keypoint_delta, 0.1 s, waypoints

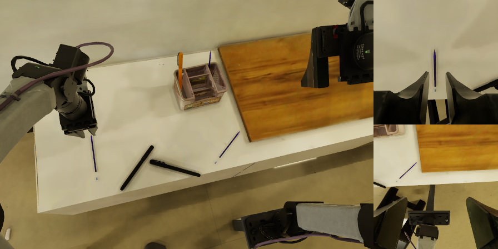R 323 425 273, -9 88 46, 98 1 19, 87. L -195 683 231, 1 99 11, 97 -4 24, 24. Camera 737, 10 93 35, 99 -10 0

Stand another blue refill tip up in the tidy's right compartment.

R500500500 L502521502493502486502500488
